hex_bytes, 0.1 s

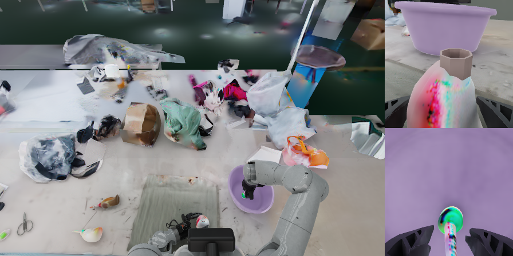R 303 1123 500, 1 100 0, 2 0 -100, 37. L 56 1134 348, 86 23 46, 48 -1 -88, 60. Camera 1174, 0 74 67, 100 0 0

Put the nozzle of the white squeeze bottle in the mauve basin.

8007F67C98097EE7FC719800800800800800800C28
